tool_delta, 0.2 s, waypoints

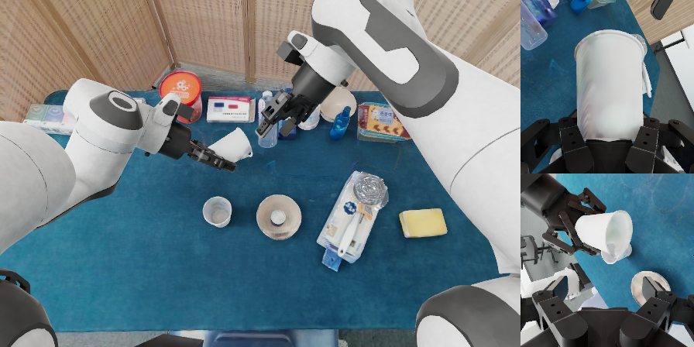R 32 575 314, -56 71 -43, 58 71 41, 85. L -73 666 281, 80 58 -16, 40 -72 -56, 47. Camera 854, 1 93 36, 100 -1 0

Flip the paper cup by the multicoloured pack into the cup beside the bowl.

R496489514505505484501 L506504493500501550501
